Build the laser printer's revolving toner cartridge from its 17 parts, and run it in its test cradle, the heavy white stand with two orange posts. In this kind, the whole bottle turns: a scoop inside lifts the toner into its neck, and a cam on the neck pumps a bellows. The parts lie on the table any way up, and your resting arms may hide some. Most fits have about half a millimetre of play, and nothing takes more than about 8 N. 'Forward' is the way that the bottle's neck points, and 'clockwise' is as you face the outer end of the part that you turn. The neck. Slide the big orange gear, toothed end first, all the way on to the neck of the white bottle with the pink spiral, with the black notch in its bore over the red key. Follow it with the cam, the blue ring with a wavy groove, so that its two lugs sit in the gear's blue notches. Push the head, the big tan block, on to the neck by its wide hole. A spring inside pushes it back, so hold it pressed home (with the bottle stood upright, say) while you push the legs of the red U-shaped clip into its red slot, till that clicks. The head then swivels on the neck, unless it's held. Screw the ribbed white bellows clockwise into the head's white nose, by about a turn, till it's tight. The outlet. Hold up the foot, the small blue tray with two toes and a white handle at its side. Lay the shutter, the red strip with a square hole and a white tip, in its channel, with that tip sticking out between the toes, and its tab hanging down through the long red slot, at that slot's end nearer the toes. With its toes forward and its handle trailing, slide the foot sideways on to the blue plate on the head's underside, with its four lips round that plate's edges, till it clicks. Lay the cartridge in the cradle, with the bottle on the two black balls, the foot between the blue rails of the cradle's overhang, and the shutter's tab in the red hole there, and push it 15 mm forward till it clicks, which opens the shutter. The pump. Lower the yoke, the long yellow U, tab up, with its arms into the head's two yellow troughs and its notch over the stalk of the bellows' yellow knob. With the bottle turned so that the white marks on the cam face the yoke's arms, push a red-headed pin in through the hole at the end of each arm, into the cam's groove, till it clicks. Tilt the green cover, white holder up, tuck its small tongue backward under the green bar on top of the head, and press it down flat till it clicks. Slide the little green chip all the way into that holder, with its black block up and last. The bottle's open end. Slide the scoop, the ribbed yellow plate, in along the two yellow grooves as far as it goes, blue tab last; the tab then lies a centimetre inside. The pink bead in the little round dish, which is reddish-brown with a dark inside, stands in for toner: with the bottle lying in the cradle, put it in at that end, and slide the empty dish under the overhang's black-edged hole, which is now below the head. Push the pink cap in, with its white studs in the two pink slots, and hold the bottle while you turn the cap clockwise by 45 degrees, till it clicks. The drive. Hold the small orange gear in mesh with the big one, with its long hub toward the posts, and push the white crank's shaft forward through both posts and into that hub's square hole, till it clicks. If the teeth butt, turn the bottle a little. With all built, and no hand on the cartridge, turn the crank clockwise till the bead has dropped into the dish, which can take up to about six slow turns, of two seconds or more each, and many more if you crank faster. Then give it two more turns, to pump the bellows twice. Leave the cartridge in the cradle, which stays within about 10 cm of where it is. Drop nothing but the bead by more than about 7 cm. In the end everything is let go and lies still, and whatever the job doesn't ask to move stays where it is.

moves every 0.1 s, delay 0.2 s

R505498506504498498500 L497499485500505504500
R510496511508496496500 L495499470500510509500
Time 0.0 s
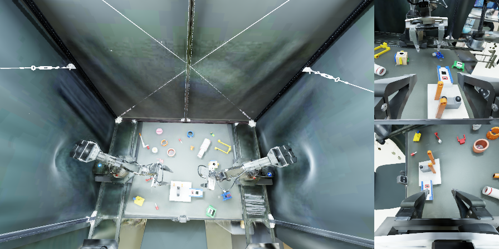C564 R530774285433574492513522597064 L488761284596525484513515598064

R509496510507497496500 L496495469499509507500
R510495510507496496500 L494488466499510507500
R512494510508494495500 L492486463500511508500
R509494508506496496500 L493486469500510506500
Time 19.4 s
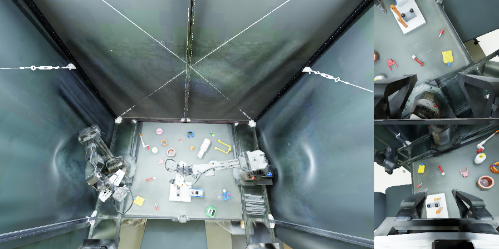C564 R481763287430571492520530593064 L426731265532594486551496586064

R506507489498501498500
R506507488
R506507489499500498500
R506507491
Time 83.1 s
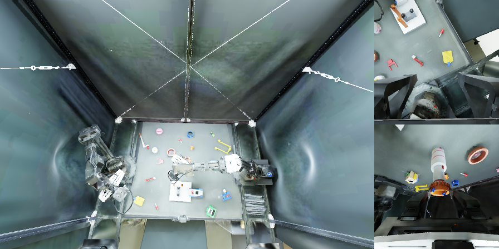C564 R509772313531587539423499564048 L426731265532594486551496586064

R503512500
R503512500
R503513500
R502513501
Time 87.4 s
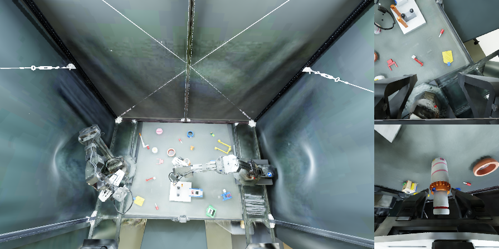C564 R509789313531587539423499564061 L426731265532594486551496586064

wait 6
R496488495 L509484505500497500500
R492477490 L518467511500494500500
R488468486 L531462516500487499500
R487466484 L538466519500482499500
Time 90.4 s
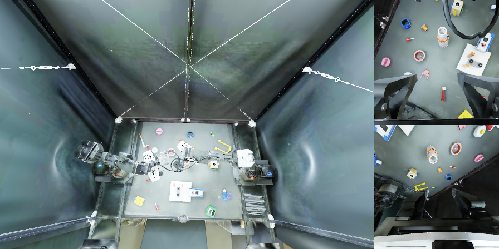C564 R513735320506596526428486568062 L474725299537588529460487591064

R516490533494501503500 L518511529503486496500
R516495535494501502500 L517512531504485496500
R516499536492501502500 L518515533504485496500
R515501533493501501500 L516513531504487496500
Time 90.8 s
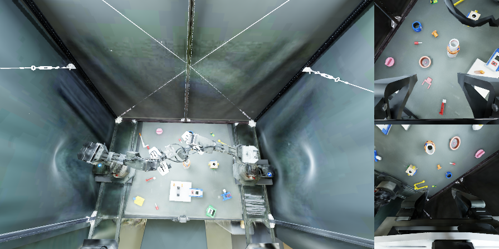C564 R518732330504598519429489569062 L481729308535586538444486582064

R515504535493502501500 L515514533504487496500
R515508534492501501500 L514516534504486496500
R514508531492501502500 L512514531504488496500
R514510533492502502500 L512515532504488496500
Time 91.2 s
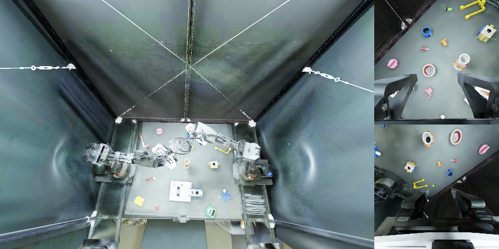C564 R522733341503599510429495570062 L488735319531583547431486571064

R513513533491501502500 L512517534504488496500
R512513530492501502500 L511515532504489496500
R511519532491502502500 L509517532504489496500
R510523532491502502500 L510518533504489495500
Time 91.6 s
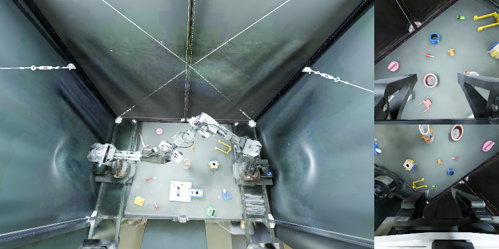C564 R527736352501600501430501571062 L493742329527580554421486560064

R509521530492502502500 L508516530504490496500
R509523530491502502500 L507517532504491496500
R509526529491501503500 L508519532504491496500
R508525527491502503500 L507518530503491496500
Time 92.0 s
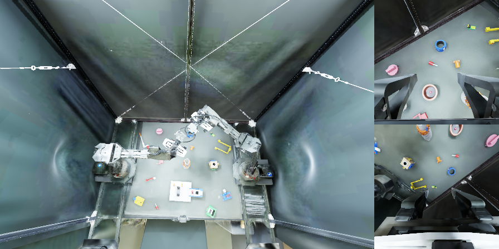C564 R530743361499600491431506572062 L497749339523576560414487550064

R508525528492503503500 L506519530503492496500
R507528527491503504500 L507520530503492496500
R506526525492502504500 L505519527503493497500
R506528525492503504500 L505520527503493497500
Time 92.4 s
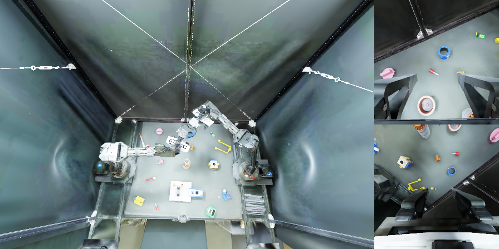C564 R532751370495598482432510573062 L501758348520574564409490540064

R505530525493503504500 L506521528503493496500
R503528522493503504500 L506519525503494496500
R502530522493503505500 L505520525503494496500
R500532521494503505500 L506523524502495496500
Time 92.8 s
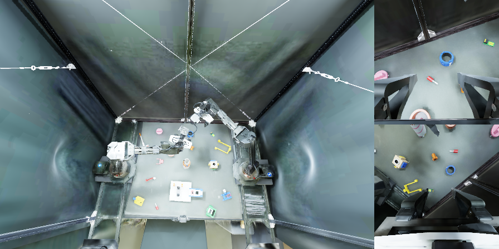C564 R533760378491596473434514574062 L504767357517572568406491532064

R498528520495503505500 L506521522502496497500
R495528517496503505500 L507522521502496497500
R492530517496503505500 L509523520502495496500
R491527516497503505500 L511518518502496496500
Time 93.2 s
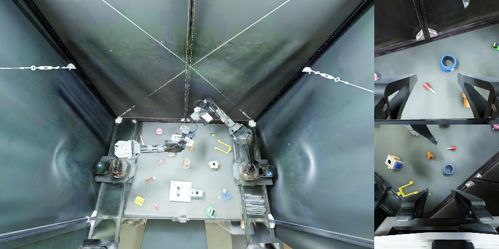C564 R533771384486593466436517575062 L506779364514571569404493527064

R487527512498503504500 L513518516502497496500
R485525510499503504500 L514517515502497495500
R484524508499502504500 L514517513501498496500
R488513506499501503500 L510505510501498496500
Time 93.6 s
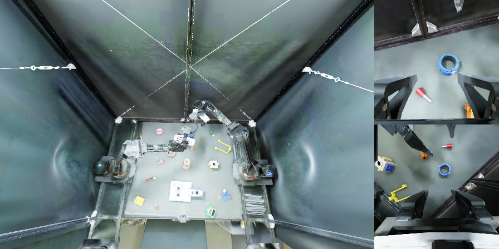C564 R529783387483591463438519576062 L509791369512570570403494523064

R488509503 L509501508501498496500
R487507500 L511499506502499496500
R486507499 L511500506502499497500
R487505500 L509497505501499497500
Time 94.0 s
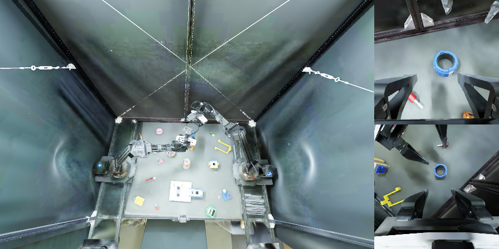C564 R526790389481590461439520576062 L512799370512570570402495522064

R489504501 L509494505501499497500
R491502501 L508493505501499497500
R491501501500501503500 L508493505501499496500
R491501501 L507493504501499496500
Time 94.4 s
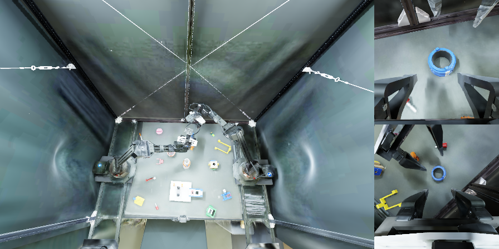C564 R523794388481590461438520576062 L514803371512570570403495522064

R491500501 L507492504502499496500
R493499502 L506489505502499497500
R494497502 L506487504502499497500
R495496502 L505484504501500497500
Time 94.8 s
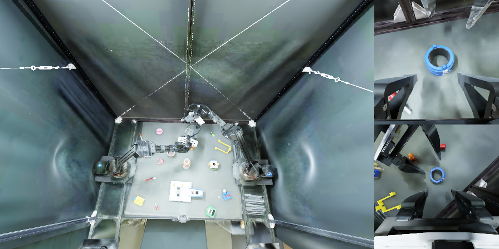C564 R521796388480590461439520576062 L516806371512570570402496521064

R496495502 L504485503501500497500
R496494502 L504484504501499497500
R496494502 L504484504502499497500
R496494502 L503484504502499497500
R496494502 L503484503502500497500
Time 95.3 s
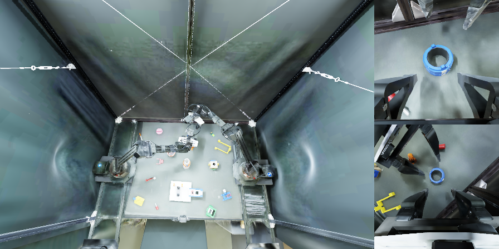C564 R521796388480590461439520576062 L516807371512570570402496521064

R497496501 L503484503501500497500
R498497501 L503484503501500497500
R499498501 L502484503501499497500
R500498501 L502484503501499497500
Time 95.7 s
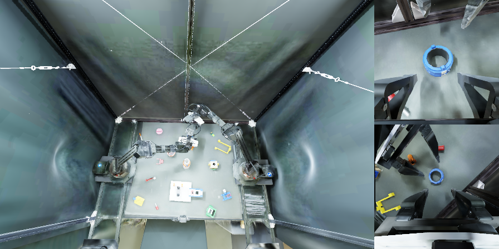C564 R520795388479590461439519577062 L516806371512570570402496521064

L502484503501499497500
L502484503501499497500
L502484504501499497500
L502484504501499497500
L502484504501499497500
L502484504502499497500
L502484504502499497500
L502485503
L502485503
L502485503
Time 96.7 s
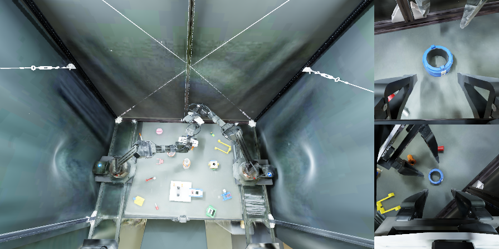C564 R520795388479590461439518577062 L516806371513570571402496521064

L503486502
L503486502
L503486502
L503486502
L503486502
L503486502
L502488502
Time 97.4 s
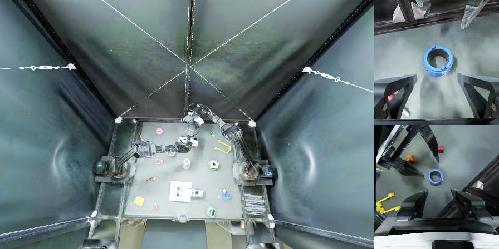C564 R520795388479590461439518577062 L516806371512569571402496521064

L502493501
L501496501
hold
hold
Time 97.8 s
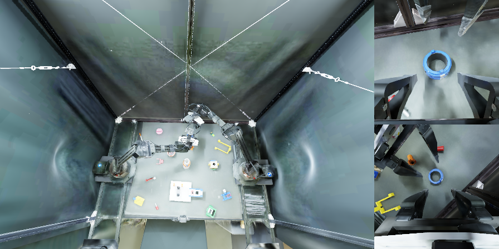C564 R520795388479590461439518577062 L517803372513569571402498521064

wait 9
L501507506499501499500
L502512511
L502514513499501498500
L500517512
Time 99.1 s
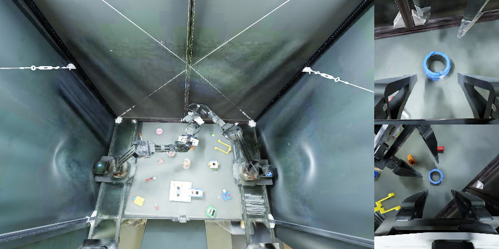C564 R520795388479590461439518577062 L517803373515569571402499521064

L500521508
L500520506
L500517503
L500516503
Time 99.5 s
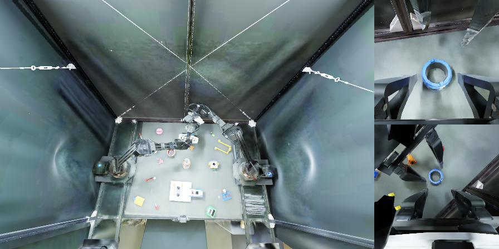C564 R520795388479590461439518577062 L518804377517568571402502521064

L500517503
L500518504
L499518504
L499517503
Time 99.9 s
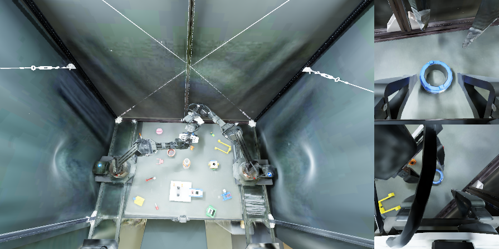C564 R520795388479590461439518577062 L519806379517568571402502521064

L498514502
L498513500
L498513498
L498513498499501503500
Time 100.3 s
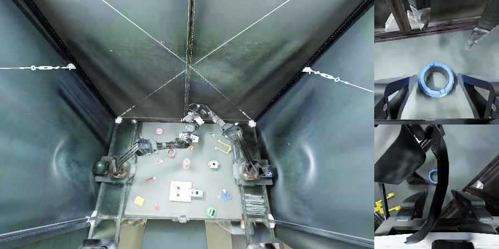C564 R520795388479590461439518577062 L519808380517568571402502521064

L498512498
L498512498
L498513498
L498512499
L498513498
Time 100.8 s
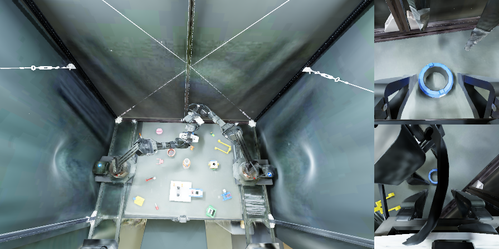C564 R520795388479590461439518577062 L519807380517568571402503521064

L498512499
L497512499
L497513498
L497512499
L497513498
L497512499
L497513498
L497512499
L497512499
L497512499
L497512499
L497512499
L498510498
L499507498
L499503499
L500503499
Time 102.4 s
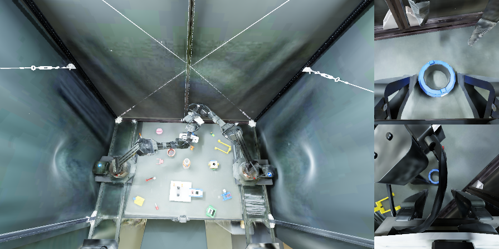C564 R520795388479590461439518577062 L519810380516569571402501521064

L500503499
L499502499
L499502499
hold
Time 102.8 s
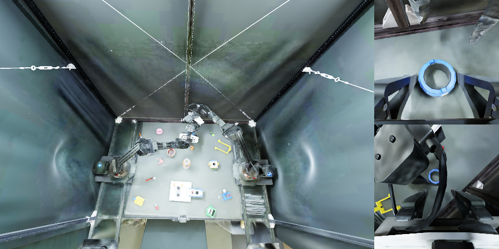C564 R520795388479590461439518577062 L519810380516569570402501521064

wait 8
L500501499500501500478
L500501499500501500478
L500500499500500500488
L499500500501500500489
L498501500500500500489
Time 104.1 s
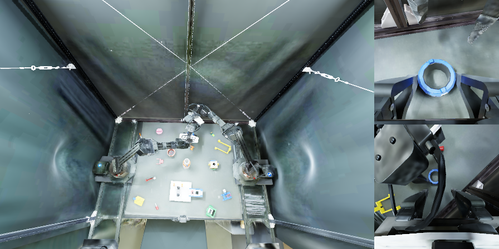C564 R520795388479590461439518577062 L519810380517569570402501522054

hold
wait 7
R504483502502500500500 L498488499
R508465505504500499500 L498474499
R508456503507499499500 L497469488496497497490
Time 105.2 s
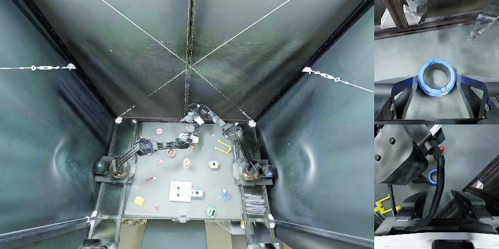C564 R520794388479590462438518577062 L519810380517569570403501523054

R505454501510499499500 L497468477493496494490
R502464499509500499500 L498474476493497494490
R499466493509500499500 L497477470491496493490
R498467488510499498500 L494478468488495492490
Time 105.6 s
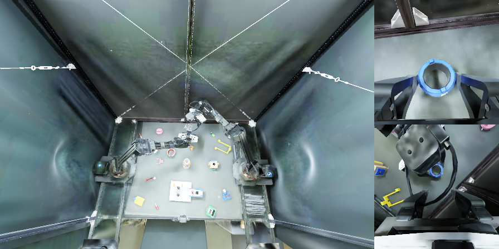C564 R522780389479593469438512578062 L517805376515573567402504518054

R497471488509498498500 L494479473489495493490
R497471485510499498500 L493478475489494492490
R499470484512500498500 L491478473488493492490
R498473486511499499500 L492479477489494493490
